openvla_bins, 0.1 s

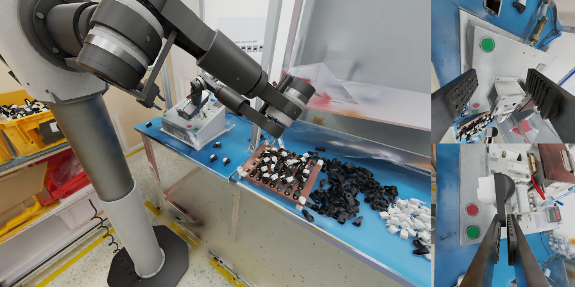R -103 -171 974, -10 17 98, 63 -75 19, 8. L -325 -236 1083, 48 40 78, 23 -91 33, 59. Camera 629, 0 -82 -57

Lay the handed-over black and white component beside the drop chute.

106 123 132 134 119 114 0 134 129 114 136 139 140 189
